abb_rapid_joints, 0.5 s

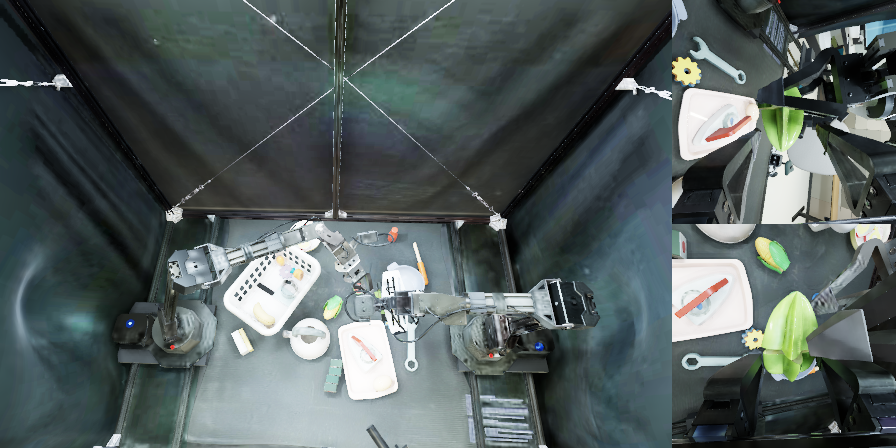R joints -1 -14 19 -18 69 -7, 62 -130 231, 29 27 -92, 93 14 34, 45. L joints 26 25 -17 -62 67 8, 69 -91 258, -60 -65 -47, -47 -19 86, 56. Camera -228 1 1248, 45 0 -89, 2 -100 1
T_ROB_R: MoveAbsJ [-1.1,-14.2,18.9,-17.7,68.9,-6.5], vmax, fine, tool0;
T_ROB_R: g_MoveTo 45.0;
T_ROB_L: MoveAbsJ [26.1,24.5,-17.0,-62.3,66.6,7.7], vmax, fine, tool0;
T_ROB_L: g_MoveTo 55.7;

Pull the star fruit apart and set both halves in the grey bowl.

T_ROB_R: MoveAbsJ [-1.0,-12.7,19.4,-18.1,68.6,-6.3], vmax, fine, tool0;
T_ROB_R: g_MoveTo 27.6;
T_ROB_L: MoveAbsJ [24.5,25.6,-17.5,-62.8,65.1,8.7], vmax, fine, tool0;
T_ROB_L: g_MoveTo 55.4;
